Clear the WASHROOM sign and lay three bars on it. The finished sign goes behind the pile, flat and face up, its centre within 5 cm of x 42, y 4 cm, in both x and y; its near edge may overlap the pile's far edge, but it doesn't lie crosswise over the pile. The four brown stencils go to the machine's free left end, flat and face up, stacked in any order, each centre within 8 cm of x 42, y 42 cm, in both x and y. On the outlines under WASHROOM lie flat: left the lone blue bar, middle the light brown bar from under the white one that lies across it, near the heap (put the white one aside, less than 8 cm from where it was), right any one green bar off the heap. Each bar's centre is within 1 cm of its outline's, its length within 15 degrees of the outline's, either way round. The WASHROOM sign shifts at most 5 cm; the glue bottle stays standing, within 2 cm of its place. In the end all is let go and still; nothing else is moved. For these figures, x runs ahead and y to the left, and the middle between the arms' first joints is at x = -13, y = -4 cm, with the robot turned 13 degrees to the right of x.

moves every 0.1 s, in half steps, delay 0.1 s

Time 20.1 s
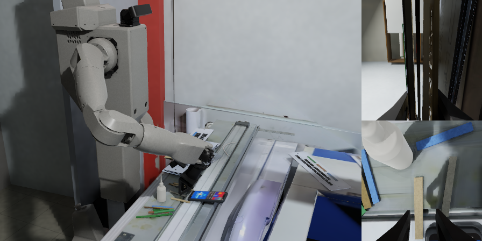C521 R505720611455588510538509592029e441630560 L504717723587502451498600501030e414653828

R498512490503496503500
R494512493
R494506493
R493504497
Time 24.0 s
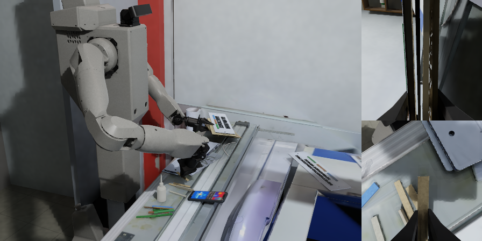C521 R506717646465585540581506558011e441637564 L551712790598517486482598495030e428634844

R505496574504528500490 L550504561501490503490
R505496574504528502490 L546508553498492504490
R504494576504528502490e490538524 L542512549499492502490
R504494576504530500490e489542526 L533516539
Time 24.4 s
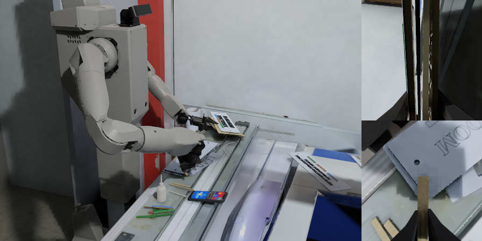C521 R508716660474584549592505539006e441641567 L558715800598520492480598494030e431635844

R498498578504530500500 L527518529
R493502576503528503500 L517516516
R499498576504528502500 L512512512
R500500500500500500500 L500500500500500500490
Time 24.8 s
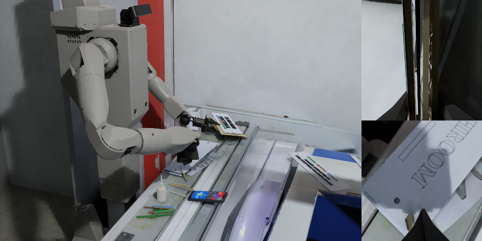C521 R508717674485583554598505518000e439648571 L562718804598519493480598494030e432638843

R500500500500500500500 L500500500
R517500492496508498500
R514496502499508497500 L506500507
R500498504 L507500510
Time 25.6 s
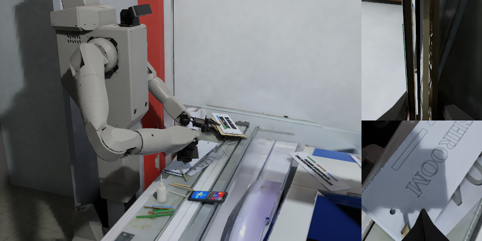C521 R509716675487582555599505515000e439650572 L561718803598519493480598494030e432638842

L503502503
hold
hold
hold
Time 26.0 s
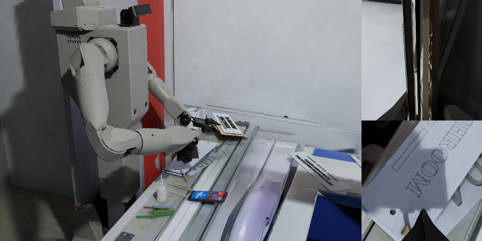C521 R509716675487582555599505515000e439650572 L562718804598519493480598494030e433638842

hold
R502500490498496499536 L500504504499498502490
R503500479498492499536 L502508510
R504500462497488497527 L500508509
R509500449495486496508 L500506504
R508502436493486497500 L497506503
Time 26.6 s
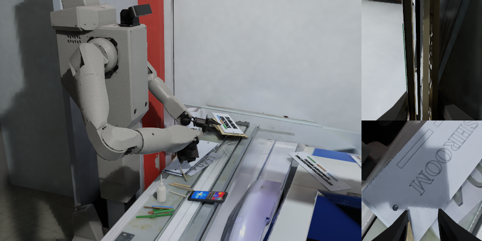C521 R508715673484582554597504522034e439648571 L563718804598519493481598494030e433638842

R510502439493486497500 L497506501
R507500455495490498500 L497506501
R505500463496492498500 L497506501
R504502467496492498500 L496506500
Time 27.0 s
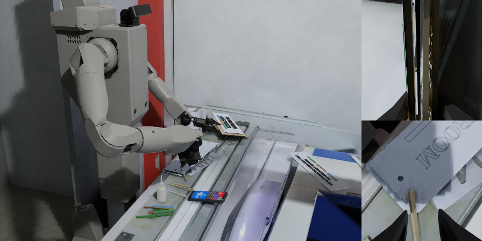C521 R509715664481585550595503531035e440644568 L563718804598519493481598494030e433638842

R503504469496492498500 L497506501
R504502471496494498500 L497504501
R503502477 L497504501
R501502478497496501500e495500498 L497504501
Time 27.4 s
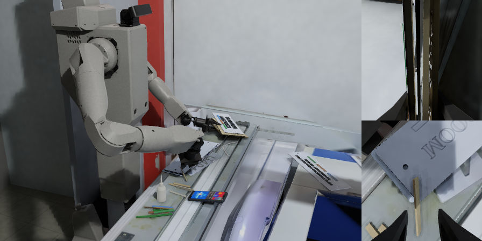C521 R510715660480585548594502535035e440642567 L563718804598519493481598494030e433638842

R501502478497496501500 L497504501
R503502479498496499500 L497504501
R502504481
R501504483
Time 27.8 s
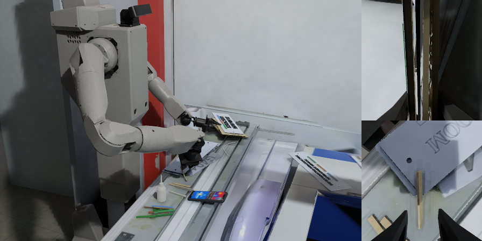C521 R510715658478586546592503538035e439642566 L563718804598519493481598494030e433638842

R500504489 Le507494505
R501502492 Le507494505
R501502494
R501502494
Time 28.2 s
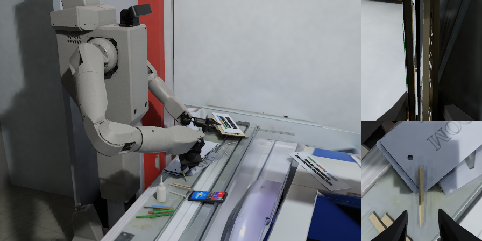C521 R510715657478586546592503538035e439642566 L563718805598519493481598494030e433638843

R501502494
R500500496
hold
hold
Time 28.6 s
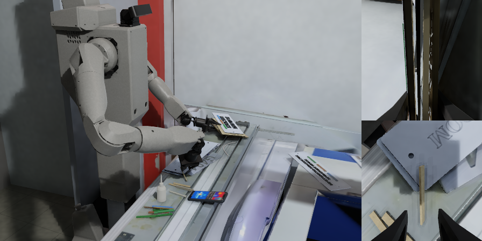C521 R510715656478586546592503538035e439642566 L563718805598519493480598494030e433638843

hold
hold
R499504502508498497485
R496508505518498495485
R494514504528500495491
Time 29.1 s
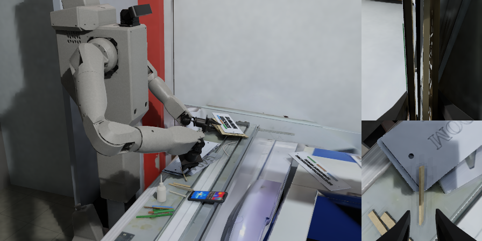C521 R510715656479585548592500540024e438642566 L563718805598519493480598494029e434638843

R483522504534498497500
R483526504534498497500
R483526508534500497500
R492526509525500498500
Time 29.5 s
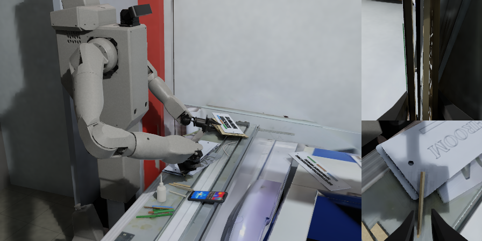C521 R509718657481572566591487540019e432644566 L563718805598519493480598494029e434638843

R493528510513500499500
R498520510506502501500
R500514515
R501506512
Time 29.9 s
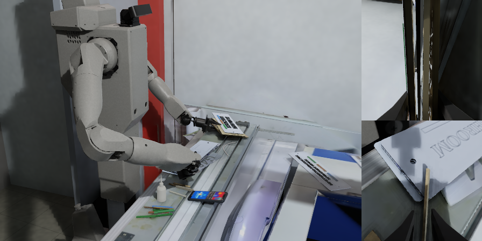C521 R508723658482567572591483538019e430647567 L563718805598519493480598494029e434638843

R501502507
R499500506502500501481
R500500504500500500481
R500500504500500500493
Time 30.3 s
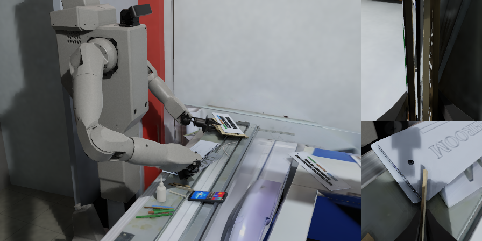C521 R508723658482567572591483538004e430647567 L563718805598519493480598494029e434638843

R500500504e496508505
R498500504e496508505
R496502505
hold
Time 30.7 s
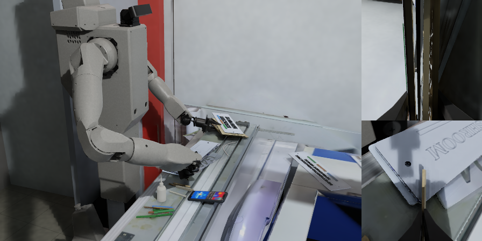C521 R508723659483566573591482538002e430648568 L563718805598519493480598494029e434638843

hold
R500492500
R501482503499502502498
R502472516497508507498
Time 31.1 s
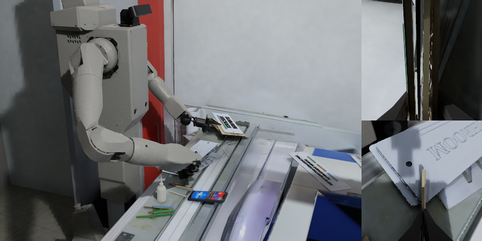C521 R508723659482566573591483538002e430648568 L563718805598519493480598494029e434638843

R505466528494514513498
R506470540495516515498
R508480545495516515498
R507488553495518515498
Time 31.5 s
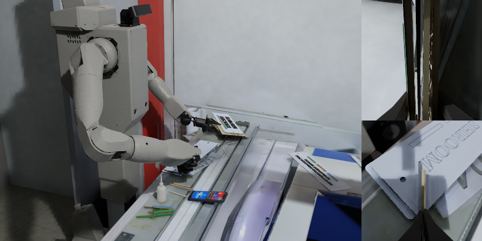C521 R508719664483568571596494529002e431648568 L563718805598519493480598494029e434638843

R505488559495518515498
R503490558495518515498
R502494560495516515498e510532533
R504494561495516515498e511534535
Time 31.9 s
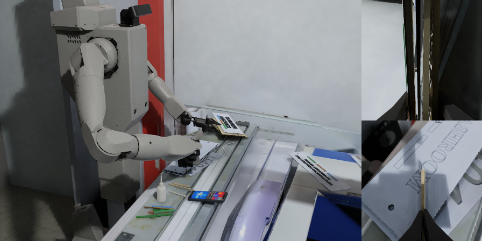C521 R510718674485570569599506516002e435652572 L563718805598519493480598494029e434638843

R500496564496518518498
R499498563496518518498
R501496562495518517498
R503494563495518517498
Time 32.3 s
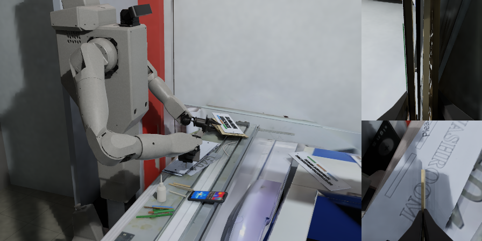C521 R510718684485572568598519502002e437658579 L563718805598519493480598494029e434638843

R505490563496518518498
R505492563496520518498
R503496563494520519498
R502496564494520519498
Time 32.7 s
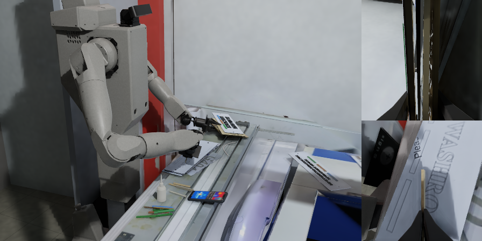C521 R511717696485574566594531487002e441663587 L563718805598519493480598494029e434638843

R501496566496518518498
R503496558497516516498
R500500550496514514498
R499500541497512512498
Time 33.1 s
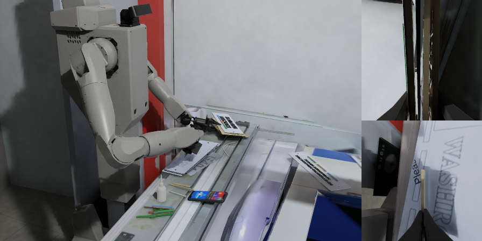C521 R512717707485575564587541473002e443668596 L563718805598519493480598494029e434638843

R498500539497512512498
R506498527496510509498e573448478
R526492516496512505498e562458488
R525492513497508503498
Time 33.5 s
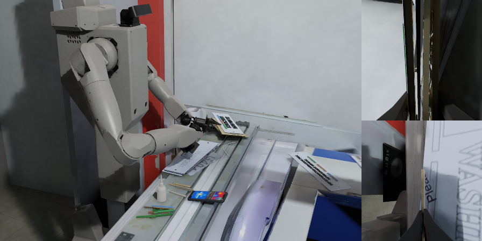C521 R509719715483575564581548466002e451665597 L563718805598519493480598494029e434638843

R512494518
R496502520500502504498e523488503
R493506516499504506498e524484500
R503502512
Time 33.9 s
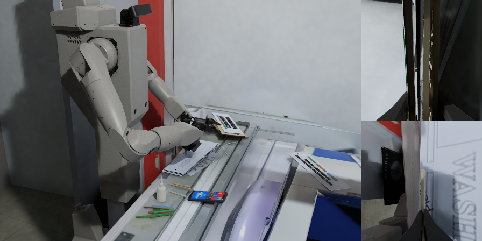C521 R510719718482575564578550463002e456662597 L563718805598519493480598494029e434638843

R517494512498506499498
R507496514
R498498510e521482496
R498500505e521480492
